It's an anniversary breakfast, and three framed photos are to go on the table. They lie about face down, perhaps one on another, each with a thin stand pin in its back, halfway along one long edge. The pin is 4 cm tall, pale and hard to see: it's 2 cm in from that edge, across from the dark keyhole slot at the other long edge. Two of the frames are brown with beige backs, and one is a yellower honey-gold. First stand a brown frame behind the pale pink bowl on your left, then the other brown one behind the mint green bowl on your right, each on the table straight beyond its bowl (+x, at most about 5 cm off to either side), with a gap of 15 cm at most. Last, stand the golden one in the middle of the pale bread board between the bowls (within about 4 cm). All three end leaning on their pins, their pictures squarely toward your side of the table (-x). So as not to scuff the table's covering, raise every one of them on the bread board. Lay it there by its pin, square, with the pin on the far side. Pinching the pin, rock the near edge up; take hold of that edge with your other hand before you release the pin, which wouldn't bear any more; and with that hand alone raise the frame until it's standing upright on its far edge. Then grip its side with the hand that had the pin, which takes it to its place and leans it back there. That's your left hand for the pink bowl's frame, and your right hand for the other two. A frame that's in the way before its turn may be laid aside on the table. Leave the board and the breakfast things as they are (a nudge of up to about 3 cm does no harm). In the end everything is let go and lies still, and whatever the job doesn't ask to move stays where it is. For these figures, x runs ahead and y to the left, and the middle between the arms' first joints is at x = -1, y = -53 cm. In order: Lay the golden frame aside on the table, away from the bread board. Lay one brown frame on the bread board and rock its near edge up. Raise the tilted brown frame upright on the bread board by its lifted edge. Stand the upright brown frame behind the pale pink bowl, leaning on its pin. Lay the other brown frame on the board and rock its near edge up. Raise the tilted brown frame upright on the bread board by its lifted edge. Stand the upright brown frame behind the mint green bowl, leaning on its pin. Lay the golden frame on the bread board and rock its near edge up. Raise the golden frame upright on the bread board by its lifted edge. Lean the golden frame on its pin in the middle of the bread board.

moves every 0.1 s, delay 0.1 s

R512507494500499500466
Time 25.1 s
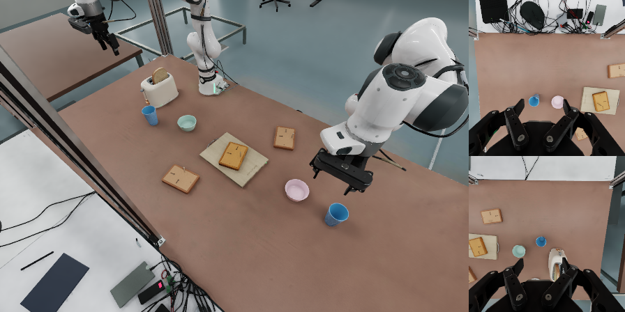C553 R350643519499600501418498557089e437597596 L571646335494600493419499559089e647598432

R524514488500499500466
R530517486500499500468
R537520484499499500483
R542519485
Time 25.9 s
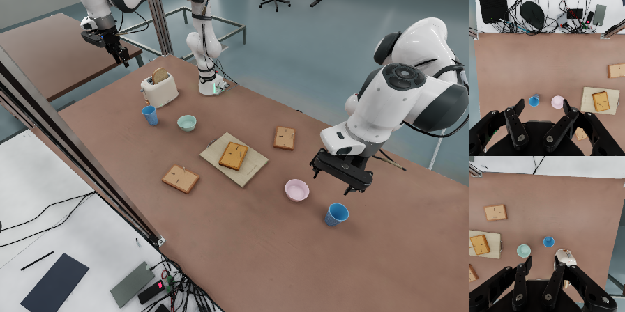C553 R365653509500600503416499553056e441596598 L571646335494600493419499559089e647598432

R541517490498500501500
R542518489
R539516490
R541517489498500501500
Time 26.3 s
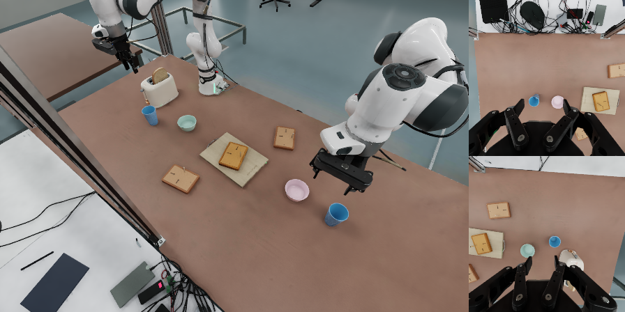C553 R375659505500600503415498552056e445595600 L571646335494600493419499559089e647598432

R543518488
R539516490
R541517489498500500500
R542517489
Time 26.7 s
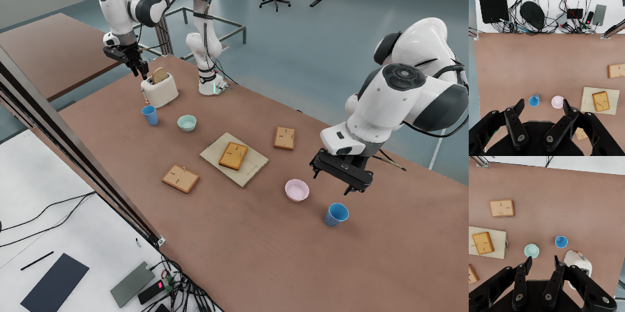C553 R385665500499600503414497551056e447595601 L571646335494600493419499559089e647598432

R538515490
R540516489
R542516488497501500500
R538514490
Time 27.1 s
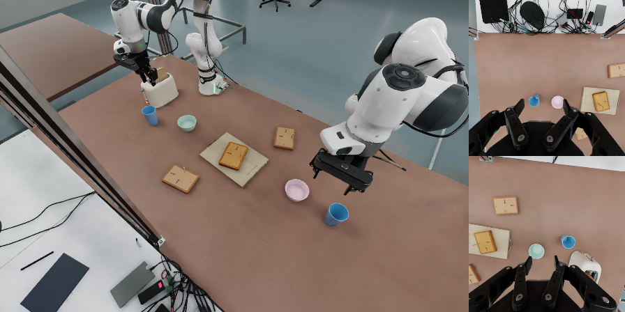C553 R396671495499600503413498550056e448595600 L571646335494600493419499559089e647598432

R540515489497500500500
R541516489
R538514490
R539516489498500500500
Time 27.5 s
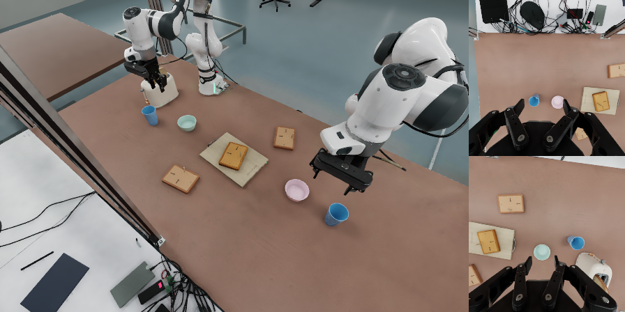C553 R405676491499600503412498548056e450595600 L571646335494600493419499559089e647598432

R540517488
R536515488
R538517486
R539519484498501499500
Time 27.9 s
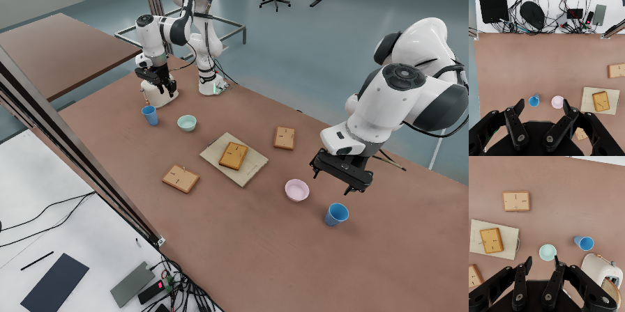C553 R416681487498600502412497547056e451595599 L571646335494600493419499559089e647598432

R535518484
R537521482499500498500
R538522481
R535520482
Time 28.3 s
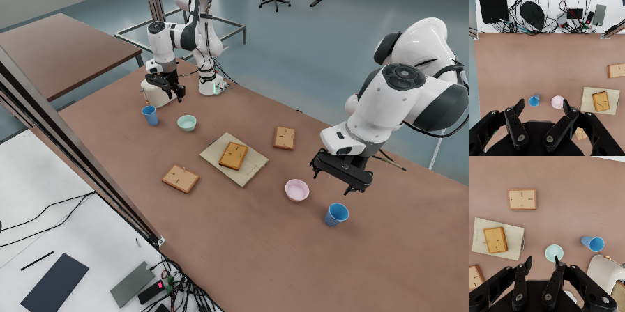C553 R425686483498600502411497546056e451595597 L571646335494600493419499559089e647598432

R537521481499500498500
R538521481
R534518482
R536519482
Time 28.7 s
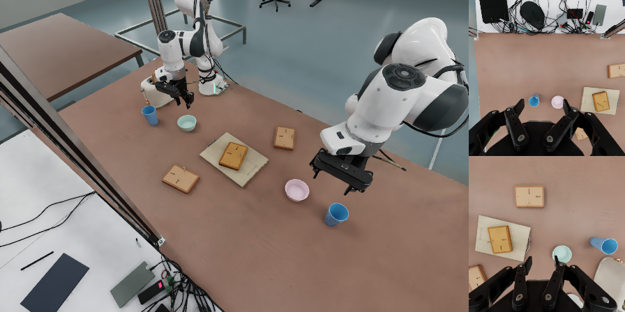C553 R437693478499600502410498544056e451596593 L571646335494600493419499559089e647598432

R537520480499500499500
R534517481
R535518480
R536518478
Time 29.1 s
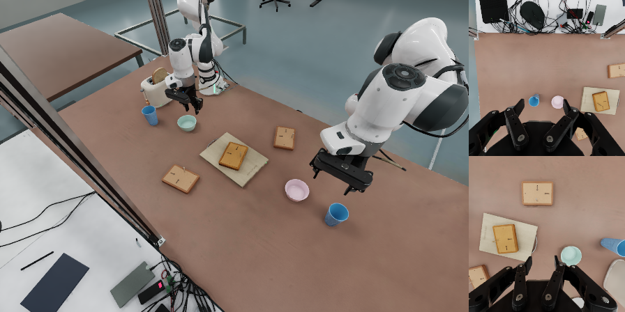C553 R448699474501600501410500543056e451597588 L571646335494600493419499559089e647598432

R531516479499500501500
R532517477
R533519476
R530517477499500501500
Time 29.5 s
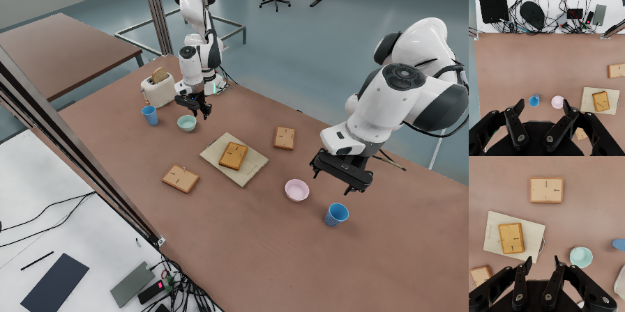C553 R458705470501600501409500542056e451599583 L571646335494600493419499559089e647598432

R532518476500499501500
R533519475
R530517476
R533518475499500502500
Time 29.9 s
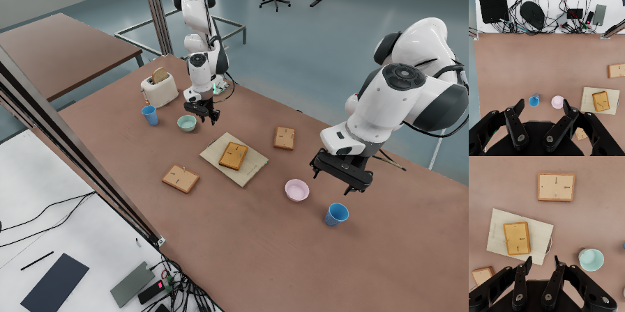C553 R467710465501600502409500541056e451601577 L571646335494600493419499559089e647598432

R535519474
R532517476499500501500
R534518476499499501500
R534519475
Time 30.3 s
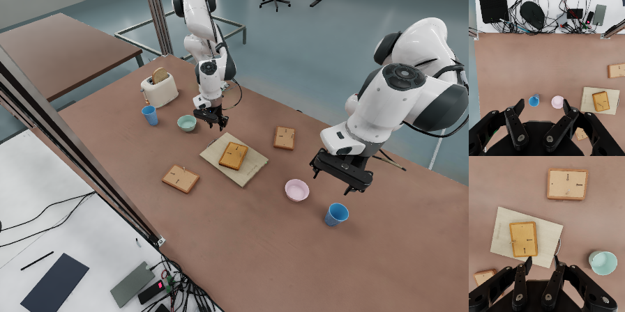C553 R477716461501600502408500540056e451605569 L571646335494600493419499559089e647598432

R531517476
R534518475499500501500
R536519474
R532517475499500501500
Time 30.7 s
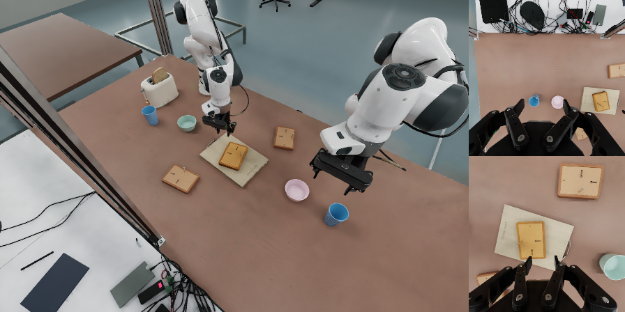C553 R486721456501600502408500538056e453610562 L571646335494600493419499559089e647598432

R534519474499499501500
R533519475
R531517476
R522512481
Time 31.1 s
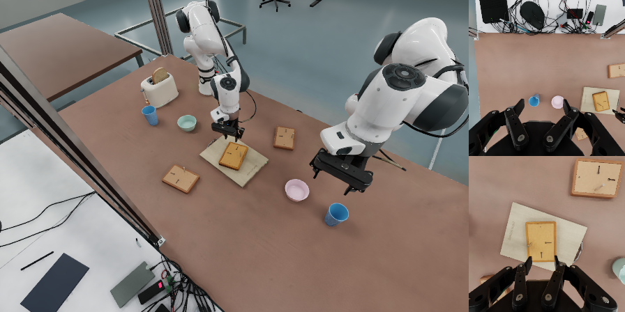C553 R497727451501600502407500536056e455616555 L571646335494600493419499559089e647598432

R517510483
R513507485499501502500
R511506486
R511505487
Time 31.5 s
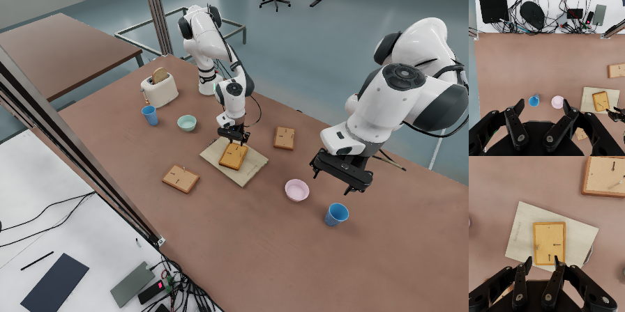C553 R503731447502600501407501536056e458620550 L571646335494600493419499559089e647598432

R510505489
R508504490499500502500
R507504491
R506503492
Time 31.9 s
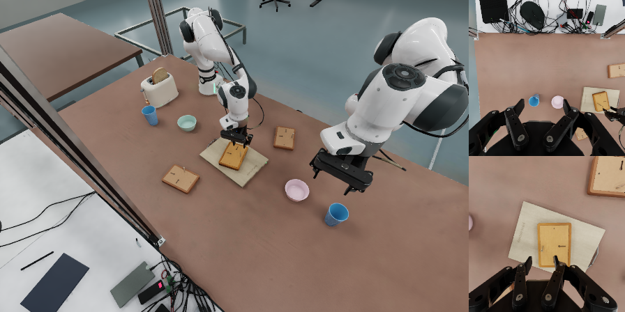C553 R506732445502600501407502535056e459623548 L571646335494600493419499559089e647598432

R506503492
R504502492
R502501493500501503500
R500500495500501503500
